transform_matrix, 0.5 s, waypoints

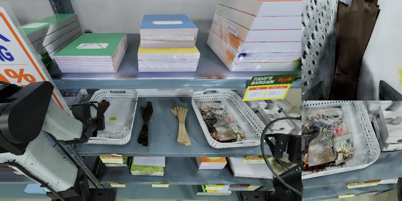R 134 -325 185, 81 -9 -58, -9 -100 2, 98. L 335 368 28, 77 16 -61, 15 -99 -6, 57. Camera -99 77 550, 75 2 -67, 2 -100 -2
right matrix: 0.579 -0.091 0.810 0.134 -0.037 -0.996 -0.085 -0.325 0.814 0.019 -0.580 0.185; gripper: 0.098
left matrix: 0.616 0.152 0.773 0.335 0.047 -0.987 0.156 0.368 0.787 -0.059 -0.615 0.028; gripper: 0.057

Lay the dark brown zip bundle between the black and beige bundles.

right matrix: 0.579 -0.092 0.810 0.134 -0.037 -0.996 -0.087 -0.326 0.814 0.021 -0.580 0.186
left matrix: 0.643 0.000 0.766 0.331 -0.090 -0.993 0.075 0.356 0.761 -0.117 -0.639 0.021; gripper: 0.056
